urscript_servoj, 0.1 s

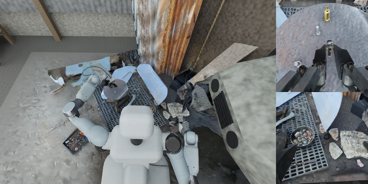R joints -121 69 71 135 27 -29 -30, 300 -338 358, 78 20 -58, 25 -97 0, 101. L joints -7 -39 48 -66 -40 26 52, 642 228 346, 31 -53 -79, -87 -49 -2, 13. Camera -199 -7 1617, 52 0 -86, 1 -100 0
servoj([-2.1115, 1.2090, 1.2310, 2.3550, 0.4753, -0.4995, -0.5223]) # right
rq_move(0) # right
servoj([-0.1247, -0.6774, 0.8331, -1.1572, -0.6992, 0.4517, 0.9043]) # left
rq_move(223) # left

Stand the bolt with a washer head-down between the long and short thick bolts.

servoj([-0.2399, -0.7803, 0.9178, -1.0041, -0.5734, 0.4087, 1.0924]) # left
rq_move(240) # left
